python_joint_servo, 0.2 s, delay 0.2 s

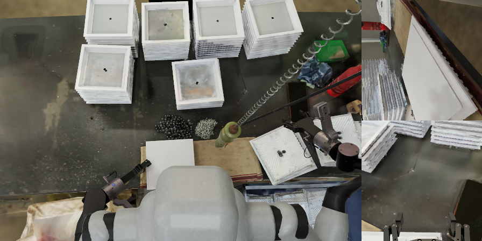R joints -33 35 44 -110 20 35 53, 362 -428 162, 74 33 -59, 39 -92 -2, 71. L joints 54 26 -11 -118 88 -42 11, 222 153 56, 57 -72 -40, -24 32 -92, 2. Camera 45 30 1207, 30 -2 -96, -4 -100 0
right.servo_j([-0.583, 0.609, 0.768, -1.921, 0.355, 0.616, 0.932])
right.gripper.move(0.071)
left.servo_j([0.942, 0.453, -0.190, -2.055, 1.542, -0.742, 0.192])
left.gripper.move(0.002)

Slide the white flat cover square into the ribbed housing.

left.servo_j([1.104, 0.506, -0.487, -2.203, 1.291, -0.874, 0.125])
left.gripper.move(0.042)
